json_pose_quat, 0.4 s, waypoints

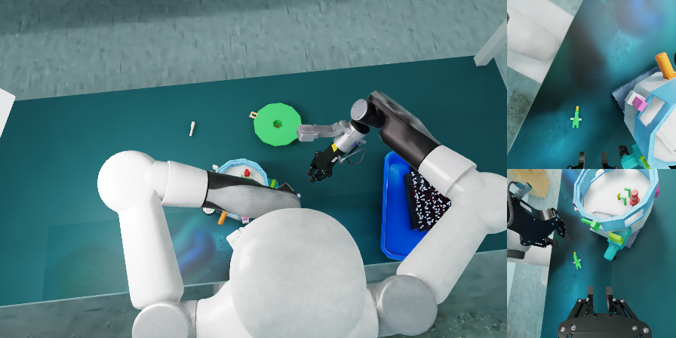R 386 -146 183, -32 54 -78, 94 7 -34, 20. L 270 -40 148, 8 -7 -99, 86 50 3, 25. Camera 8 51 1260, 36 -2 -93, -9 -100 -1
{"right": {"position": [0.386, -0.146, 0.183], "rotation": [0.326, -0.677, -0.655, -0.077], "gripper": 0.020}, "left": {"position": [0.270, -0.040, 0.148], "rotation": [0.051, 0.498, 0.866, -0.011], "gripper": 0.025}}

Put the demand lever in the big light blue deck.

{"right": {"rotation": [0.326, -0.677, -0.655, -0.078]}, "left": {"position": [0.238, -0.059, 0.048], "rotation": [0.009, 0.544, 0.839, -0.004], "gripper": 0.026}}
